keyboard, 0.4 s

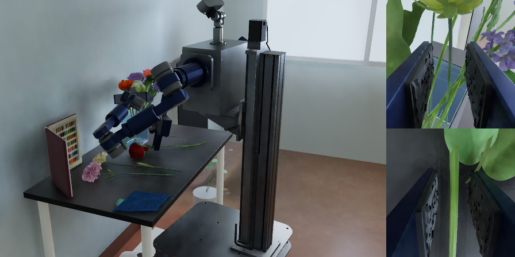R -185 814 1962, -22 98 -3, -38 -6 92, 20. L -281 593 2049, 4 32 95, 99 -10 -1, 21. Base. Camera 844, 0 34 94, 100 0 0

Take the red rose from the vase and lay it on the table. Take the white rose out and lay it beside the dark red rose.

R> d6 r11 w1
